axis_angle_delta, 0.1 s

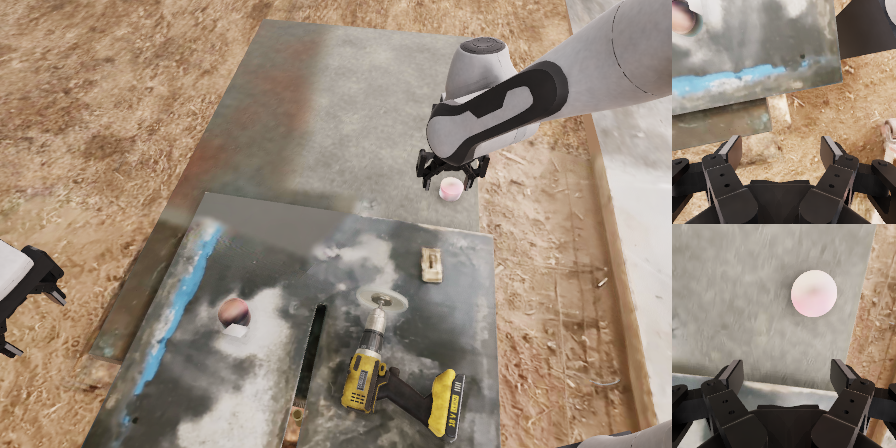R 584 -299 77, 0 -3 -100, -23 -97 3, 76. L 331 415 226, 0 0 -100, -83 55 0, 70. Camera 7 61 782, 59 -12 -80, -19 -98 0

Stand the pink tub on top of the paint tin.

right position: 1.7 -1.2 -0.8; rotation: 0.87 -0.15 0.46 2.1; gripper: 7.6
left position: 0.0 0.0 0.0; rotation: -0.24 0.80 -0.55 0.1; gripper: 7.0
